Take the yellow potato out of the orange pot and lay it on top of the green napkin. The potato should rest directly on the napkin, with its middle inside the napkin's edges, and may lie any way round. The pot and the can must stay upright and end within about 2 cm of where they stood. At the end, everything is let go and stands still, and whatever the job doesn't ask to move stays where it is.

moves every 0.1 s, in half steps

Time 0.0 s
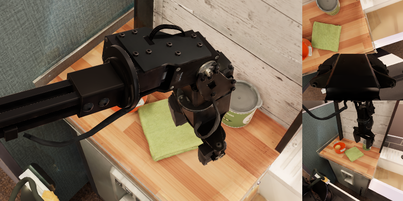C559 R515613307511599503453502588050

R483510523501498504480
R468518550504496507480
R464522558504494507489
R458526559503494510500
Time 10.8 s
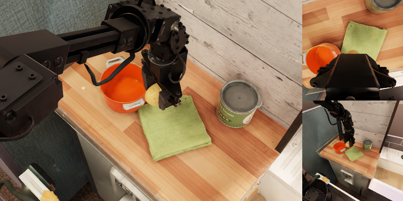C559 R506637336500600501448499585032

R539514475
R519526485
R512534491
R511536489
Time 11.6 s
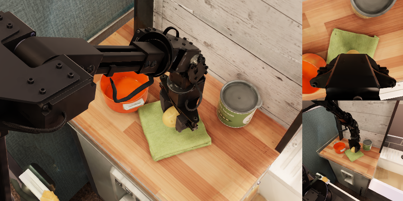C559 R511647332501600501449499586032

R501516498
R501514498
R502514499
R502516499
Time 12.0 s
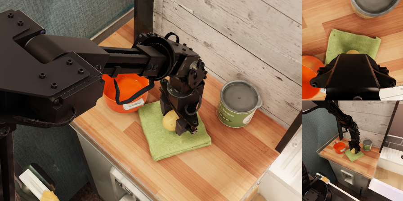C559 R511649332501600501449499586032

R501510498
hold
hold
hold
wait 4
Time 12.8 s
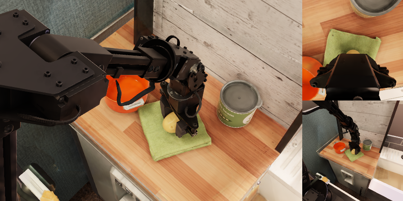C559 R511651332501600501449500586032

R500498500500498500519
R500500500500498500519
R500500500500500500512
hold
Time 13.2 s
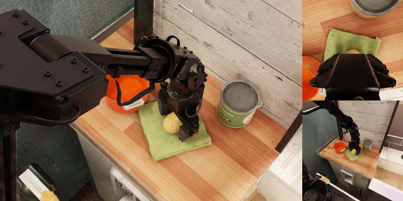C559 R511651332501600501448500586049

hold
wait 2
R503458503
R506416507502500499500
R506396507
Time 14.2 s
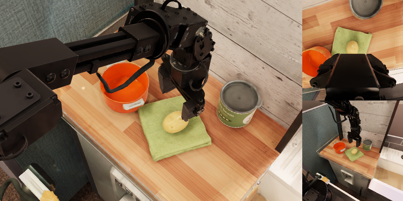C559 R511632331500600501448500586049

R501492504
R501494502
R501494502
R501494502
R501496502
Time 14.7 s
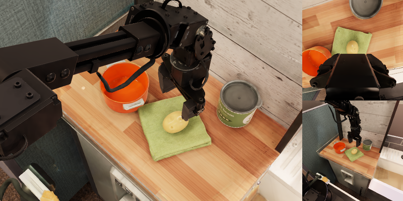C559 R511632331500600500448500586049

hold
hold
hold
hold
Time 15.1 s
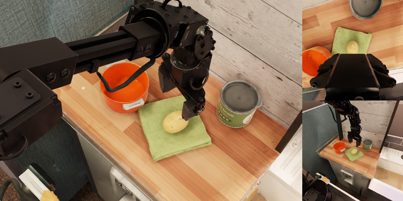C559 R511632332500600500448500586049

hold
hold
hold
hold
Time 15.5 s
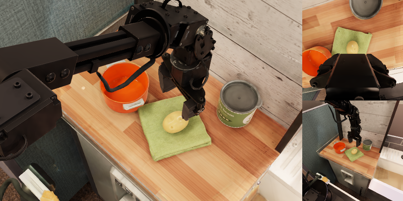C559 R511632332500600500448500586049

hold
hold
hold
hold
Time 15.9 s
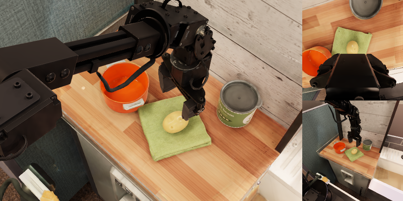C559 R511632332500600500448500586049

done
